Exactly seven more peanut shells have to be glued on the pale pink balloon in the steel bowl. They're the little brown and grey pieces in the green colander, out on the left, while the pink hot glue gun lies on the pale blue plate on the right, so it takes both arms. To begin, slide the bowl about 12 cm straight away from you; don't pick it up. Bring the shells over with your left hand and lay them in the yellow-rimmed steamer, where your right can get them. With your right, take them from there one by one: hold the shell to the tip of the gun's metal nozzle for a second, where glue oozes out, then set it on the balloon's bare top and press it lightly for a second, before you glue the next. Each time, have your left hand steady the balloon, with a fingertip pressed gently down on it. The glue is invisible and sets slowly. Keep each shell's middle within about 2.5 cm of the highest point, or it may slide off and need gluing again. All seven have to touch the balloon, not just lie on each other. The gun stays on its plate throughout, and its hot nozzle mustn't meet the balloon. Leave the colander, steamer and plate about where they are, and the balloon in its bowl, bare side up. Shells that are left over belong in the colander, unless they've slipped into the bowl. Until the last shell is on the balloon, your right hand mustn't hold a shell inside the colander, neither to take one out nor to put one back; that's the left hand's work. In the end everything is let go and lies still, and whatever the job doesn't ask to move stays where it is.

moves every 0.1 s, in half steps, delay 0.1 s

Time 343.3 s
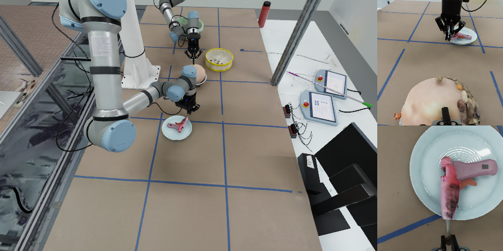C554 R505734441501600500410500545013 L512709531501571430400500499000

R498510499 L500506500
R498510499 L500508500
R498510499 L500506500
R498506499 L500504500
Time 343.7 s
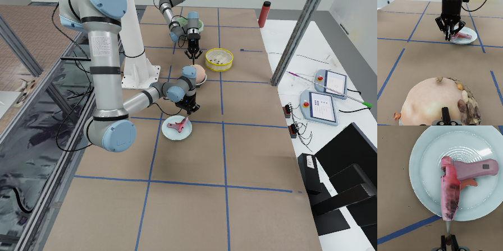C554 R505735441500600500410500545013 L512710531501571429400500499000

R500506500
R498504499
hold
hold
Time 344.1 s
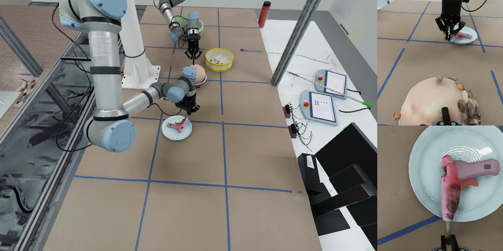C554 R505735441500600500410500545013 L512710531501571429400500499000

hold
hold
hold
hold
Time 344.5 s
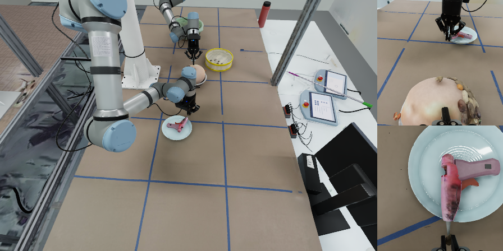C554 R505735441500600500410500545013 L512710531501571429400500499000

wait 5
R503476519
R507452537501498503490
R514428577
R521410610504496501490
R524402633506496502490
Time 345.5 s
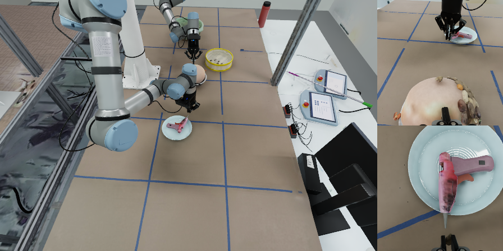C554 R505730446499600500410499544013 L512711531501571429400500499000

R527398649506496502490
R520420616504496501490
R521420620504496501490
R521418625504496501490
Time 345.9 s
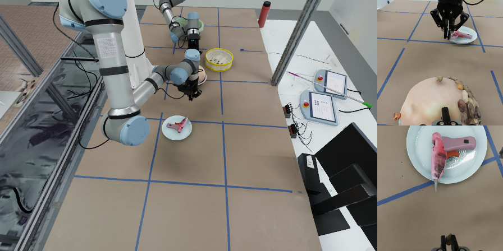C554 R508721461498600502410498543013 L512711531501571429400500499000

R524410639505496504490
R526404650505494504489
R519424620503496503489
R521422620504496501489
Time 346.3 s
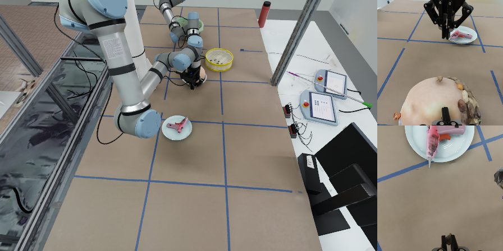C554 R510711476497600503409496541011 L512711531501571429400500499000

R522420623504496501490
R523412636506496502490
R524406650505496504490
R520424618503496503490
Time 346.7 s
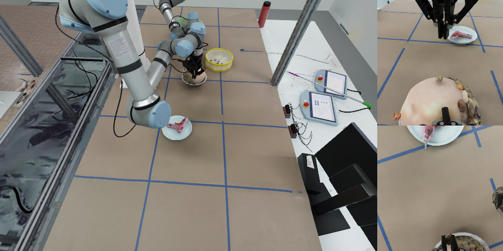C554 R513701491496600504408495540011 L512710531501571429400500499000

R518422621503496503490
R519420624503496503490
R521414636504496501490
R524408643506496502490
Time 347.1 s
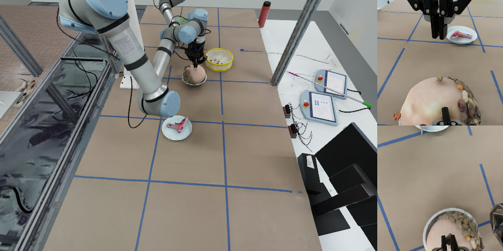C554 R516691508494600506408493538011 L512710531501571429400500499000

R517428613
R511450580
R506470545
R503484525
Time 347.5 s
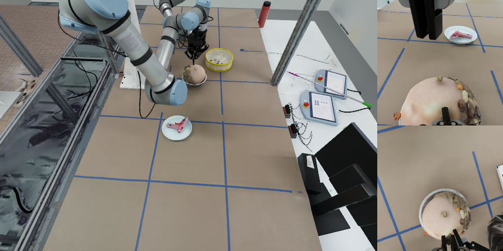C554 R518683520494600507408492537011 L512710531501571429400500499000

R501492513
R501496509
R500498504
hold
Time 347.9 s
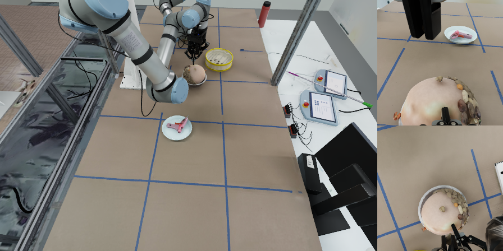C554 R518682522494599508407491537011 L512710531501571429400500499000

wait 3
R499512497
R499524497
R499536497
R500546496
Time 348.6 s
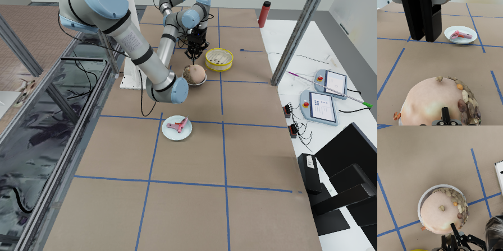C554 R518683522494599508407491536011 L512710531501571429400500499000

R500550496
R498550495
R499552493
R499552493
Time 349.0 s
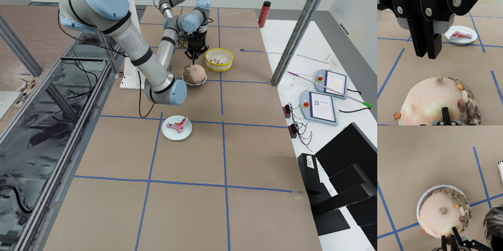C554 R518689522494599508407491536011 L512710531501571429400500499000

R500552494
R500552496
R500548496498502499490
R500548496
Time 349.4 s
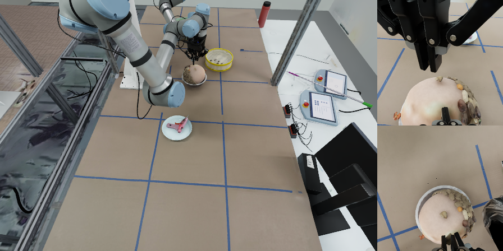C554 R518695522494599508407491536011 L512710531501571429400500499000

R500548496
R500550494
R500550494
R500548494
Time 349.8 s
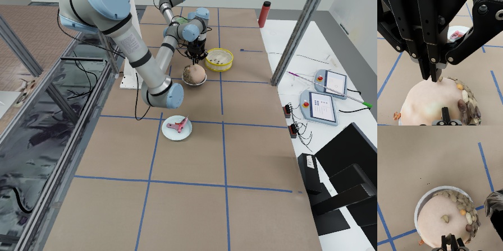C554 R517699522494600508407491537011 L512710531501571429400500499000

R500544496
R500538496
R500534496
R499530497
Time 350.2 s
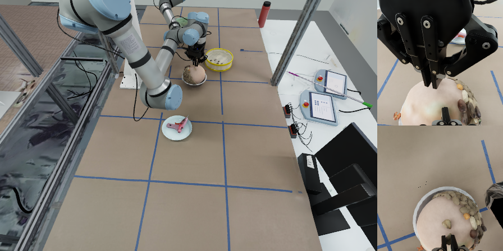C554 R517704521494600508407492537011 L512710531501571429400500499000

R499524497
R499520497
R499516497
R499514497
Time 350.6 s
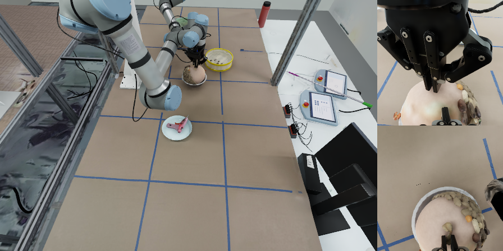C554 R517708521494600508407492537011 L512710531501571429400500499000

R501510498
R501508496
R501504496
R501504496
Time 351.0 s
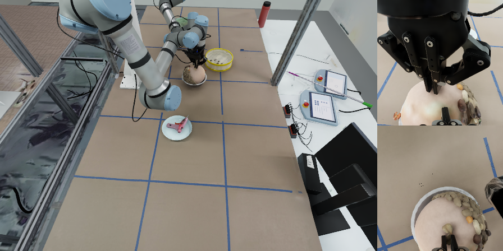C554 R517708521494600508407492537011 L512710531501571429400500499000

R501502496500502500514
R501502496500502500507
R501502498500502500507
R501500498500502500507
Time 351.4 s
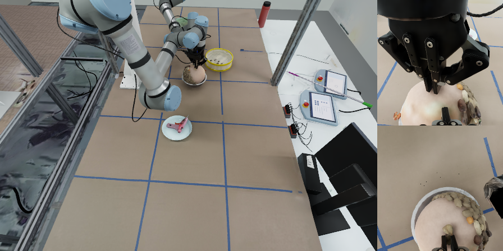C554 R517709521494600508408492538018 L512710531501571429400500499000

hold
hold
hold
hold
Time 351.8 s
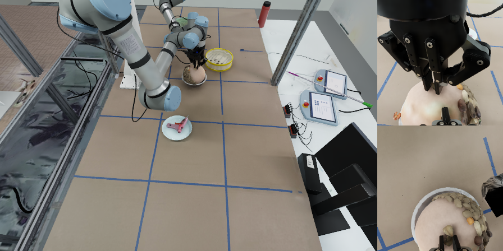C554 R517709521494600508408492538018 L512710531501571429400500499000

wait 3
R500494500
R500490500
R500488500
R500486500
R502484501
R501484503
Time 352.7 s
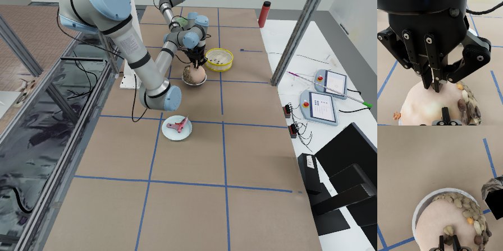C554 R517708520494600507408492538018 L512710531501571429400500499000

R501484503
R501488503
R499490502
R499494502
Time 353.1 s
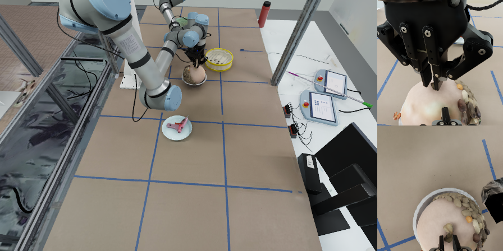C554 R517706520494600507408492538018 L512710531501571429400500499000

R499496502500500500482
R499498502500500500482
R499498502500500500482
hold
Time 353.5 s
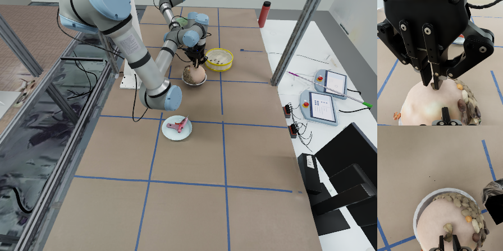C554 R517706520494600507408492538011 L512710531501571429400500499000

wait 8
R499504502
R499506502
R499508502
R499510502
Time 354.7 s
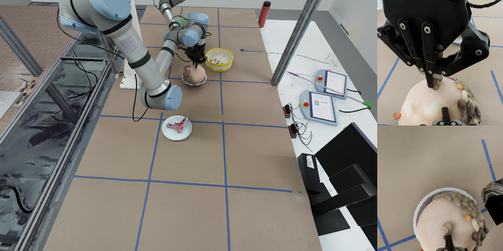C554 R517705521494600508408492538000 L512710531501571429400500499000

R497510501
R498510499
R498510499 L500502500
R498512499 L500504500
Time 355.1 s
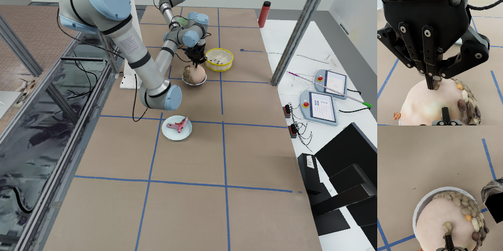C554 R517706521494600508408492538000 L512710531501571429400500499000

R499514497 L500504500
R499512497 L500504500
R499512497 L500504500
R499512497
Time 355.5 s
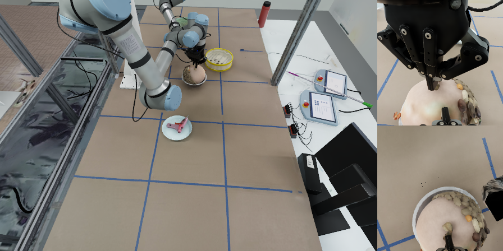C554 R517707521494600508408492538000 L512711531501571429400500499000

R499510497
R498510499
R498510499
R498508499
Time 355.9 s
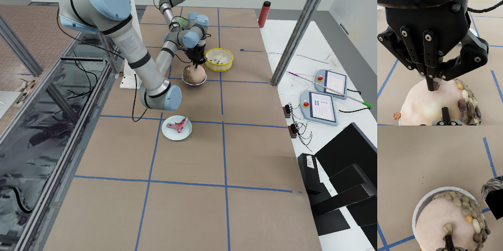C554 R517708521494600508408492538000 L512711531501571429400500499000

R499508497
R499506497
R499506497
R497506497
R499504497
hold
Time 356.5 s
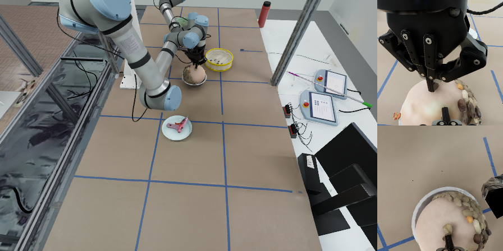C554 R517708521494600508408492538000 L512711531501571429400500499000

hold
hold
hold
hold
hold
R500500500
R500502500
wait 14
R500486500 L500484500
R501470498 L500468500
R501430509491508494526 L500442539
R504392523484514487526 L500422580
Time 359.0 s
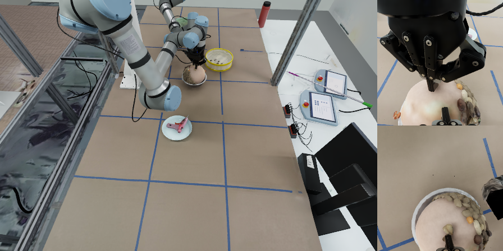C554 R517708521494600507408492538000 L512710531501571430400500499000

R506400524484514485526 L504432577
R503422520487512488526 L503448564
R499452514492506493511 L502468538
R499472508 L503480520
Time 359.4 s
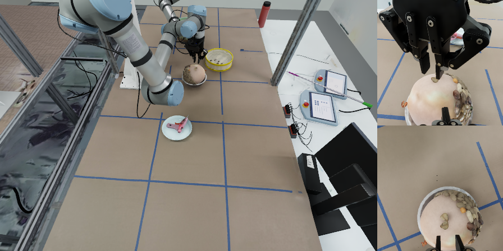C554 R517697523499600500410499544026 L512702540501571430400500499000

R500484506 L503488510
R500490506 L502492505
R500494504 L502494501
R500496504
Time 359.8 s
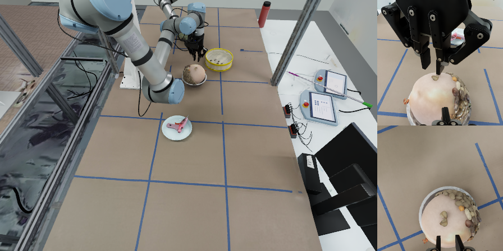C554 R517695523500600499410500544026 L512701541501571430400500499000

hold
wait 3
L509494525
L529472595
L544438690
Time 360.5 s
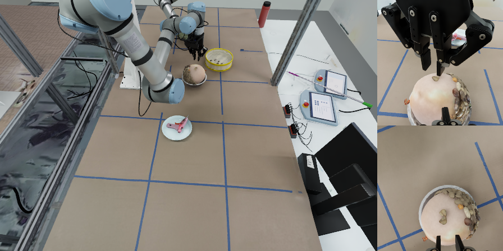C554 R517695524500600500410500544026 L513700543501571429400500499000

R501502498 L546400777
R501502496 L534410742
R501502496 L516392767
L502418695
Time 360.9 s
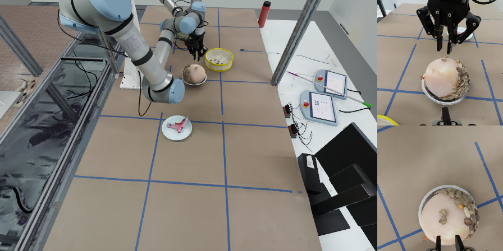C554 R517695524500600500410500544026 L518692568501571429400500499000

L488410698
L481422665
L482442620
L486462578
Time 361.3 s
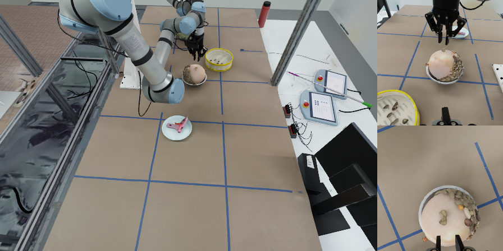C554 R517695524500600500410500544026 L518681591501571429400500499000

L489478543
L494488521
L496494509
L499498504
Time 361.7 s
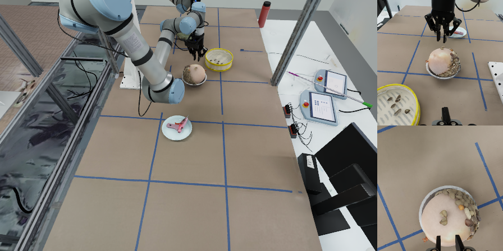C554 R518695523500600500410500544026 L517678599501571429400500499000

hold
hold
hold
hold
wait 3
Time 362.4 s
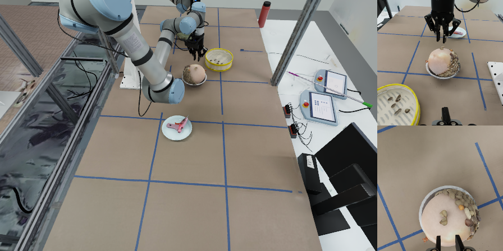C554 R518695523500600500410500544026 L517677599501571429400500499000

hold
R502502505
R510510517500506500500
R524522538500512500500
R540536561501520498500
R555550584501528498500
R568562605501536498500
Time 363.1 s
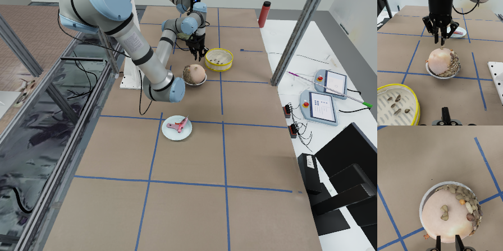C554 R520697527500600500412500548026 L517678599501571429400500499000

R578572622501542498500
R586580636501548498500
R589586643501552496500
R589588648501556496500
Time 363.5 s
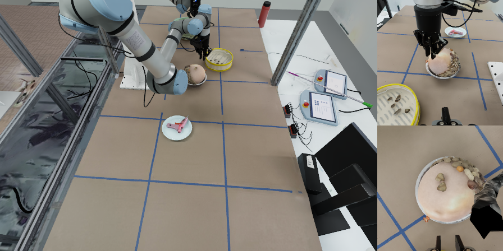C554 R531707543501600500423501564026 L517678599501571429400500499000

R586588646501558496500
R580586644503560497500
R573582635503562497500
R564576625503560497500
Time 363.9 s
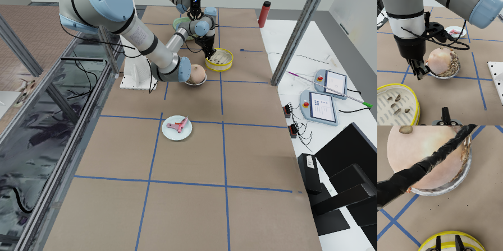C554 R542717560503600500441502581026 L517678599501571429400500499000

R556568613503558497500
R546558600503556497500
R537550586503552499500
R527540573503546499500
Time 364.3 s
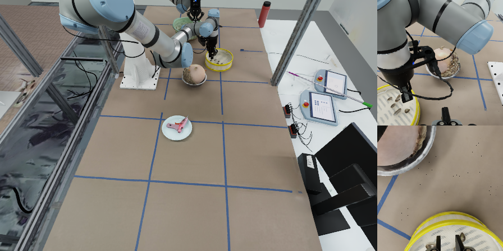C554 R549725573504600500463501593026 L517678599501571429400500499000

R519532559503540499500
R514524546503532499500
R508518533503522499500
R503510520500514500500
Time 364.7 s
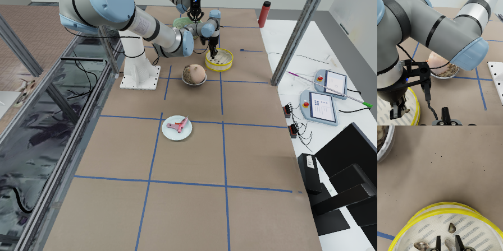C554 R551729579505600501477501597026 L517678599501571429400500499000

R499506513500508500500
R499504508
R497502507
R498500506
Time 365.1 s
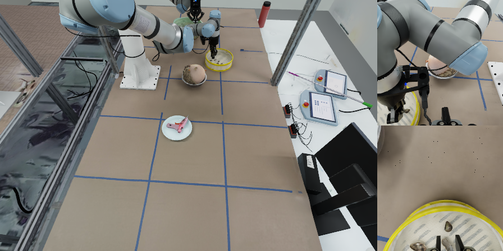C554 R552730580505600500481501598026 L517678599501571429400500499000

R496500505
R497500503
hold
hold
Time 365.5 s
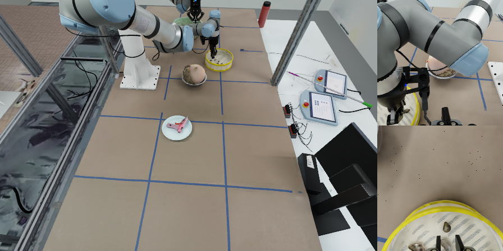C554 R551730581505600500482500598026 L517678599501571429400500499000

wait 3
R544500477502504490500
R621502430504514474500
R661500405505520465500
R648500411504518469500
